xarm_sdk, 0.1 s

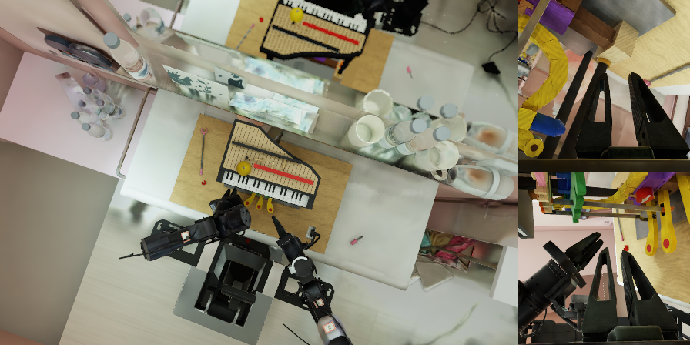R 260 -43 213, 62 75 -22, -3 -25 -97, 8. L 296 131 192, 61 8 -79, -53 78 -33, 16. Camera 329 46 1296, 6 2 -100, 36 -93 0
right.set_servo_cartesian([259.6, -42.7, 213.2, -102.8, -7.6, -38.0])
right.set_gripper_position(70)
left.set_servo_cartesian([295.8, 131.5, 192.3, -157.2, 30.9, -133.6])
left.set_gripper_position(133)

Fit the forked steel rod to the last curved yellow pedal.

right.set_servo_cartesian([259.8, -42.8, 213.2, -102.8, -7.6, -38.0])
right.set_gripper_position(65)
left.set_servo_cartesian([291.2, 152.7, 186.7, -156.2, 25.3, -125.6])
left.set_gripper_position(136)
